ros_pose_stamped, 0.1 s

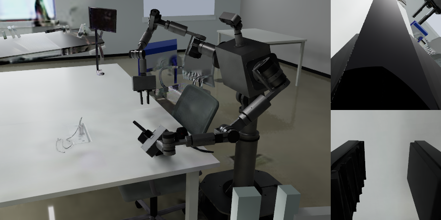R 406 -330 131, 2 16 -99, -100 8 0, 30. L 527 125 119, 0 -99 -14, -74 -10 67, 16. Camera 1007 1673 840, -32 -88 -34, -94 34 0
right_pose: {position: {x: 0.4060, y: -0.3298, z: 0.1310}, orientation: {x: -0.676, y: 0.732, z: 0.054, w: 0.061}}
right_gripper: {position: 0.0298}
left_pose: {position: {x: 0.5268, y: 0.1246, z: 0.1190}, orientation: {x: 0.691, y: -0.304, z: 0.265, w: 0.600}}
left_gripper: {position: 0.0164}

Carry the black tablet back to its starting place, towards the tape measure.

right_pose: {position: {x: 0.4059, y: -0.3300, z: 0.1309}, orientation: {x: -0.676, y: 0.732, z: 0.055, w: 0.061}}
right_gripper: {position: 0.0295}
left_pose: {position: {x: 0.5279, y: 0.1244, z: 0.1179}, orientation: {x: 0.691, y: -0.304, z: 0.266, w: 0.599}}
left_gripper: {position: 0.0000}
